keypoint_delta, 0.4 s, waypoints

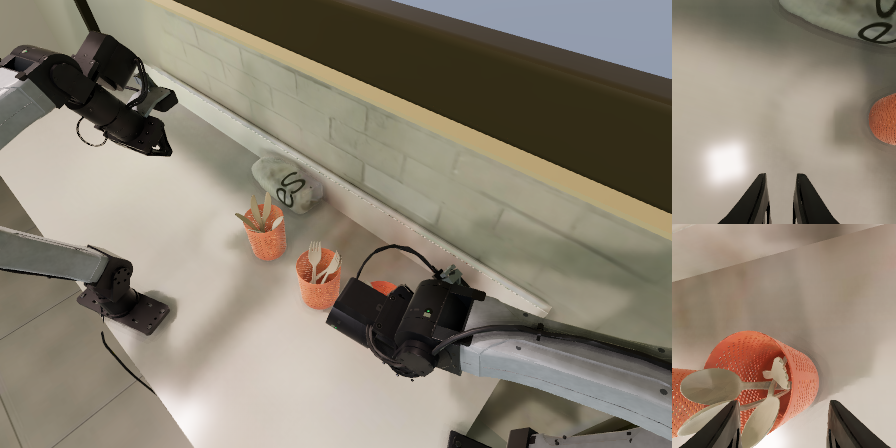R 119 535 281, 20 74 64, 66 38 -65, 43. L -351 445 597, 21 87 44, 90 0 -44, 15. Camera 713, 0 75 66, 100 0 0

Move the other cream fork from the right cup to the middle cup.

R490559521519476517524482512 L500500500504500498496500501
